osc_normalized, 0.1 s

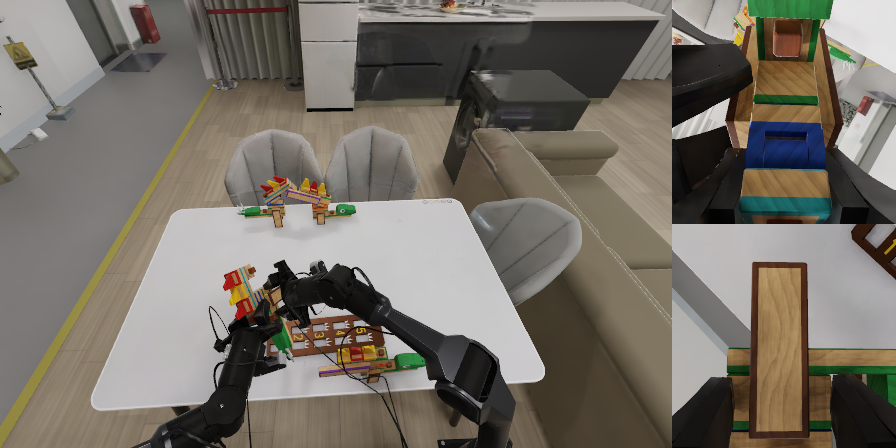R 305 148 269, 30 65 -70, -69 -36 -63, 49. L 274 186 282, 97 -4 -23, -7 90 -42, 31. Camera -68 23 907, 69 -3 -72, -5 -100 0

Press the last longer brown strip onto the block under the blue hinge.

[-0.007, -0.016, 0.019, 0.000, 0.000, 0.000, -0.29, 0.000, 0.003, -0.003, 0.000, 0.000, 0.000, 1.00]
